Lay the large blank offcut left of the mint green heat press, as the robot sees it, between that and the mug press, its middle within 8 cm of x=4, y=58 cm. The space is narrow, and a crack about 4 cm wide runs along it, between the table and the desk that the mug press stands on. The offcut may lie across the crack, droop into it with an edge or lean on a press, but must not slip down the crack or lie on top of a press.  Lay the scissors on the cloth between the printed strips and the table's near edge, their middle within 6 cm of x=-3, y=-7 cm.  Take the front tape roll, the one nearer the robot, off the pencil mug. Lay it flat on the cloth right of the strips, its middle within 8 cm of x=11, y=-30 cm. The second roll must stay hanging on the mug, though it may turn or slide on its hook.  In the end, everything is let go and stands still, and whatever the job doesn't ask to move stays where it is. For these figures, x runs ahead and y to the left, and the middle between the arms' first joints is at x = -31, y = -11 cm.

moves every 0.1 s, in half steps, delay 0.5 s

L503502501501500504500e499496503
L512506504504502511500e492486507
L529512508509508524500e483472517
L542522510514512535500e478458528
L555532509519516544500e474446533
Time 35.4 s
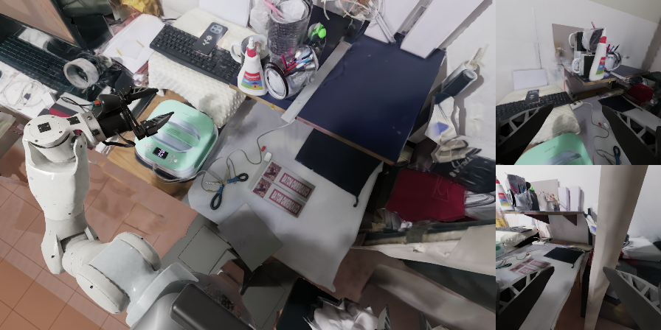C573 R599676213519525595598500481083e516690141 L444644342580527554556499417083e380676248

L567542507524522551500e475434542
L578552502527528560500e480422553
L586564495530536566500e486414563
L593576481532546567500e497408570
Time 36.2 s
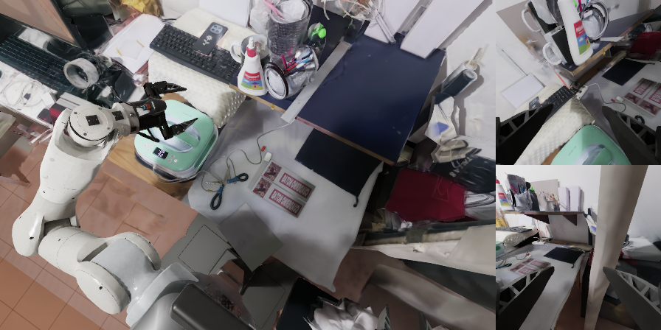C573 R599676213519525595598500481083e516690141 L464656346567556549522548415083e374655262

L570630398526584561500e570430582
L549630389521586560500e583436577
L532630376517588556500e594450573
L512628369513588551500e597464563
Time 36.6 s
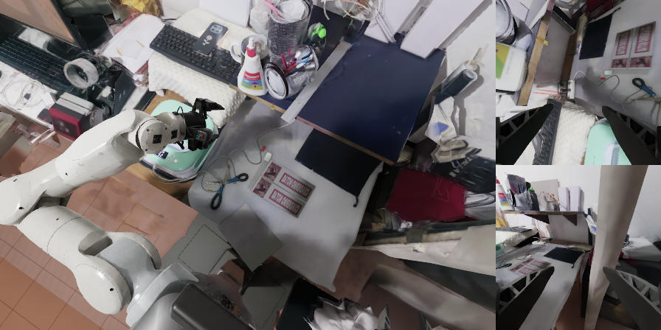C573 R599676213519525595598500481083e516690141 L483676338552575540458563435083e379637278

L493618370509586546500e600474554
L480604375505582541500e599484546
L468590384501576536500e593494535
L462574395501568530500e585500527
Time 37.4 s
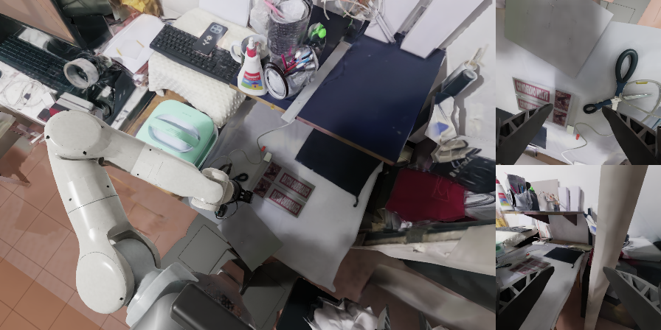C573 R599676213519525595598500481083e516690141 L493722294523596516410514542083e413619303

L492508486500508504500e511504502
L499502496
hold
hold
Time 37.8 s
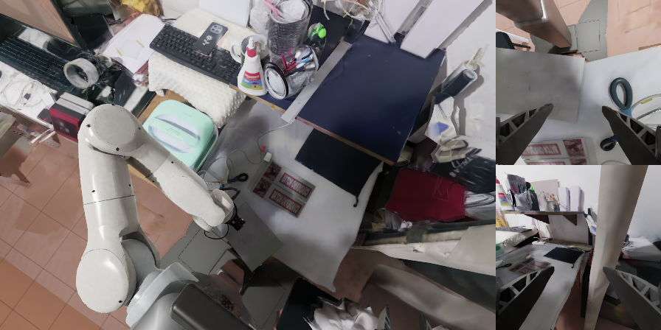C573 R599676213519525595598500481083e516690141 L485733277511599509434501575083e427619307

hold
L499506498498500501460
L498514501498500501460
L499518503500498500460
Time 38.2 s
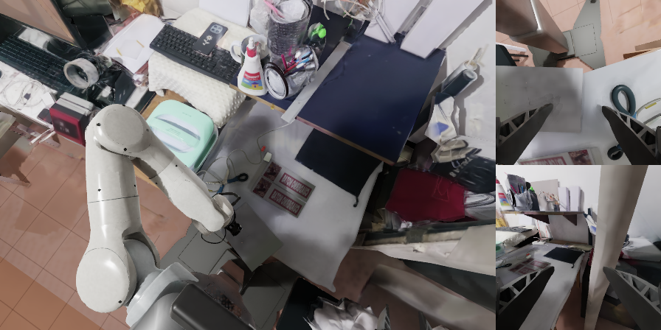C573 R599676213519525595598500481083e516690141 L484734275509599508436500577083e429620308

L497516503500498500479e526492501
L499514503500500500491e530486499
L498510507
L500510504
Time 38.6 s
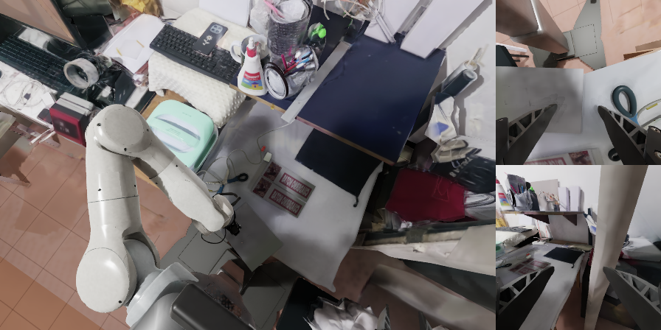C573 R599676213519525595598500481083e516690141 L484735275509599508436500577050e430620308

L499512503
L499510503e523490498
L499504503500500500471e521488498
L500500506502500499471
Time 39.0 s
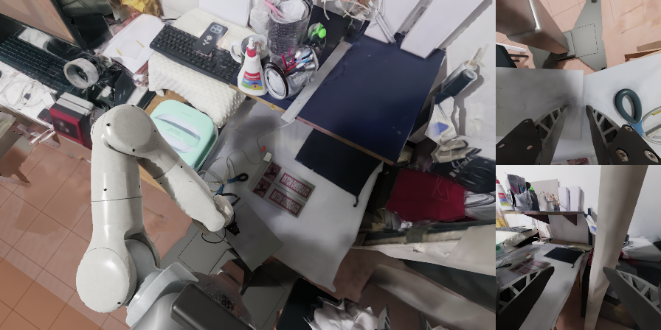C573 R599676213519525595598500481083e516690141 L484738275510599508436500577029e434619308

L501500504500498500486
L501500502500498500493
L501500502500500500493
L503500501500500500493
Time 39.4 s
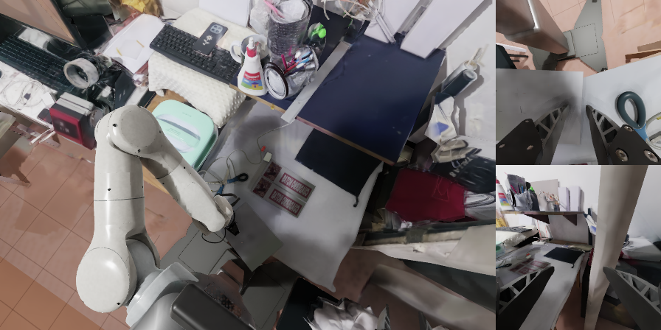C573 R599676213519525595598500481083e516690141 L484740275510599507436501577022e436619308

L501488502
L500476500
L501476497
L501488497
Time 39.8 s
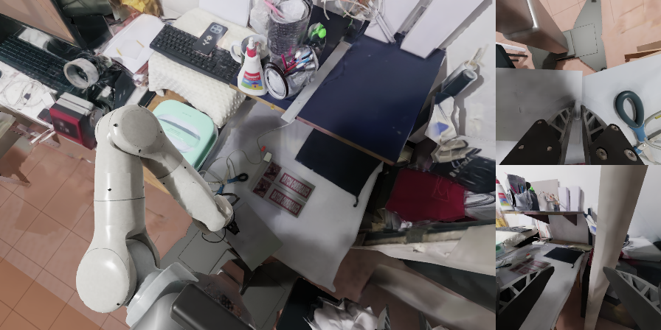C573 R599676213519525595598500481083e516690141 L484740276509599508436500577008e436618308

L499496498e506492498
Le508492499
hold
hold
hold
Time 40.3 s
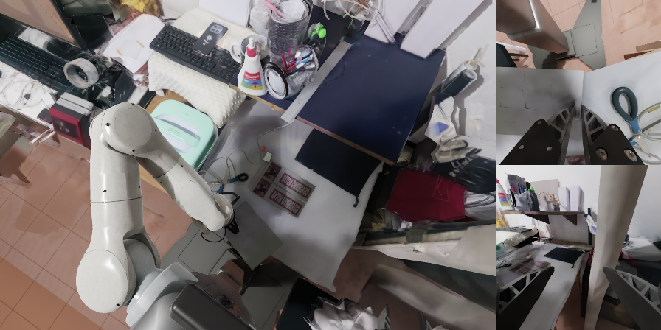C573 R599676213519525595598500481083e516690141 L484736276509599508436500577008e435616307

L499496503501498502493e497498499
L498484516501492502493e480492497
L501466532500482500493e454486492
L502448544499474498493e433482487
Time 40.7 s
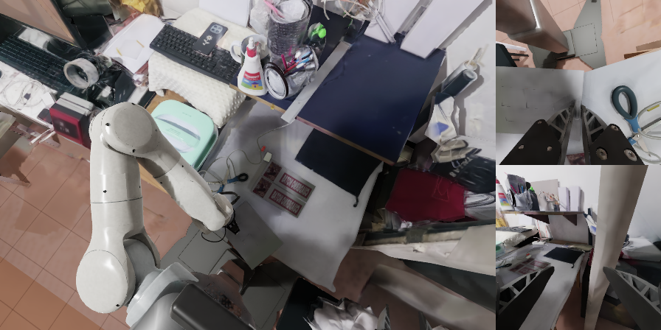C573 R599676213519525595598500481083e516690141 L484736276510599508436500577008e435615307

L504432550497470497493e416484481
L505418547494468496493e402490473
L509404541492468490493e392500464
L513390534487470483493e386512454
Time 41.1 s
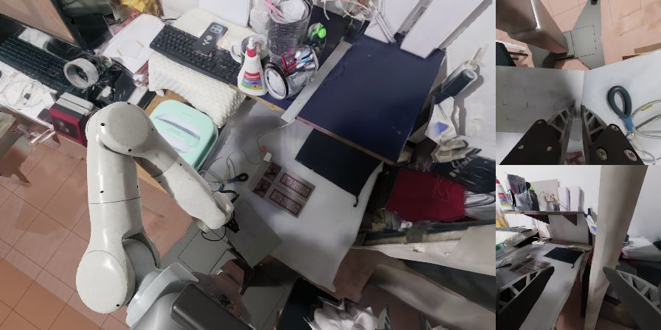C573 R599676213519525595598500481083e516690141 L483734278508599508432499573008e432614306

L515380522483474477493e387526445
L518372513482480470493e394542440
L517368504485488465493e406558440
L515366494485496461493e421570440
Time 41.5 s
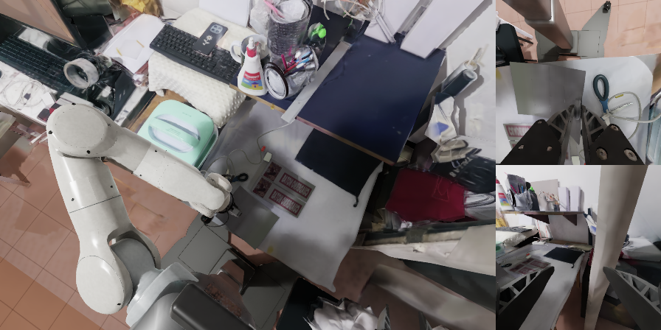C573 R599676213519525595598500481083e516690141 L483717288508600505416504554008e411613300

L511370489489502459493e438578445
L504376488493506460493e453582450
L499388485498508460493e468580455
L494406485501508463493e479578463
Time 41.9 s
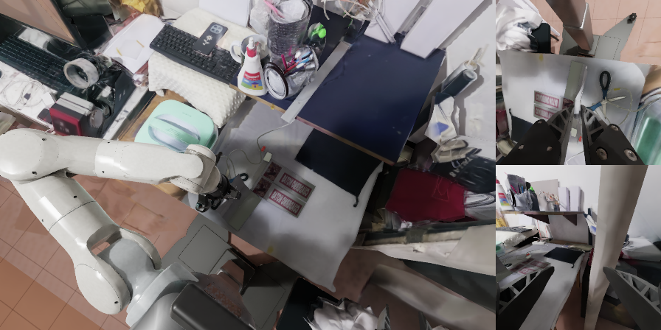C573 R599676213519525595598500481083e516690141 L485695290524597494411524539008e392619291

L494422485503510469493e492568473
L493444488502508478493e497548482
L496468495501504487493e499528487
L498486501502502493493e500512494
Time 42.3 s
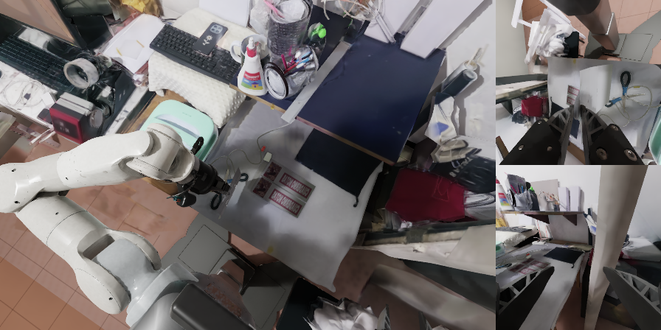C573 R599676213519525595598500481083e516690141 L486666286553584485425554538008e379636279

L499496503
hold
hold
hold
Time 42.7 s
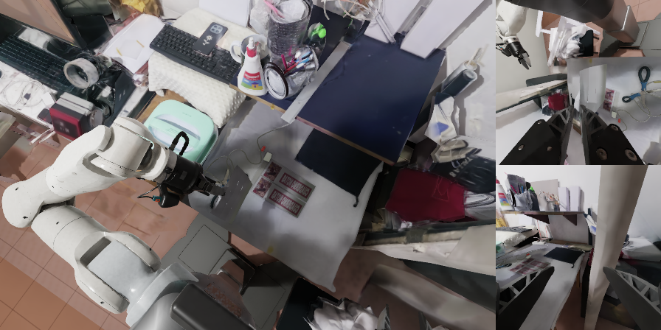C573 R599676213519525595598500481083e516690141 L485654283565574482438565543008e377646274

hold
hold
L500498506500498500493e500500500
L499496524498492501493e501496502
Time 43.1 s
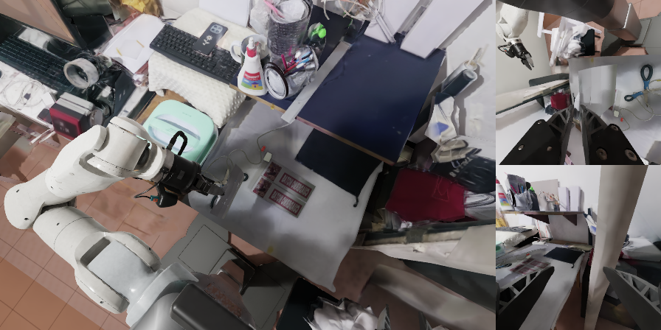C573 R599676213519525595598500481083e516690141 L485654283565573482438565544008e377647274

L495494549496486501493e499488503
L491494572494480502493e500482504
L487492595492472501493e500478506
L480492615490466502493e502474510
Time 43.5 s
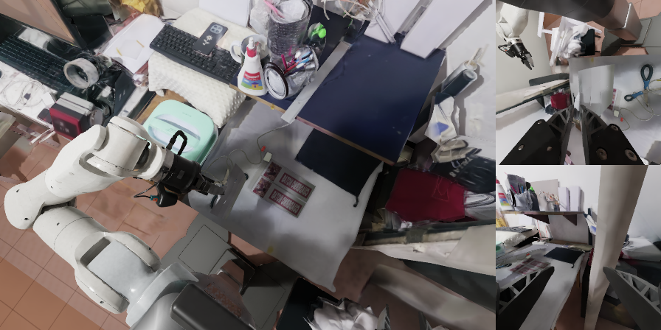C573 R599676213519525595598500481083e516690141 L485654284566573482438566544008e377647274

L470496629489462504493e503470514
L461498644489458504493e506466515
L447504653487454505493e506464517
L433506661488452507493e509462518
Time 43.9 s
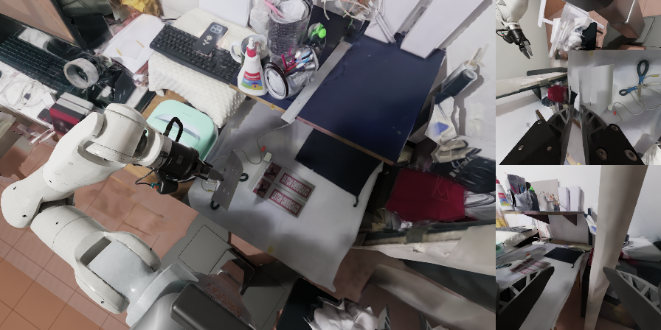C573 R599676213519525595598500481083e516690141 L483652298567573489433567532008e377644275

L421508663490450508493e512462521
L407510660493446509493e514464520
L393512652493446509493e516466520
L384514643493446509493e519464521
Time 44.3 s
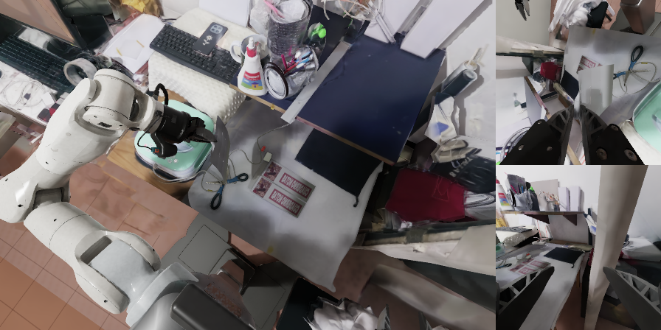C573 R599676213519525595598500481083e516690141 L475652326566575503425566505008e378638278

L377510631494448511493e521466522
L372510618496450512493e524468523
L372508601496450512493e523472521
L372506585497452510493e523476521
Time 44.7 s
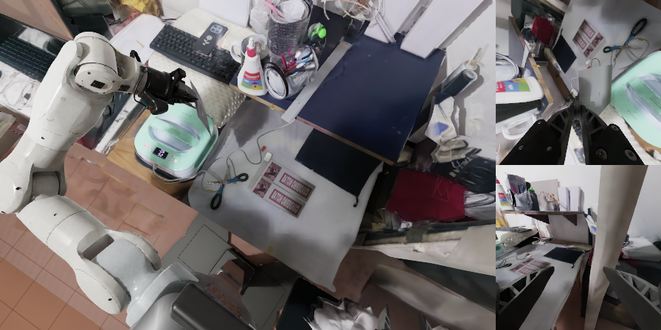C573 R599676213519525595598500481083e516690141 L457654359556580521425560474008e380630281

L377502571497458510493e524478519
L387498556500462511493e524480519
L399496543500464511493e521484516
L413498531499470509493e518488514
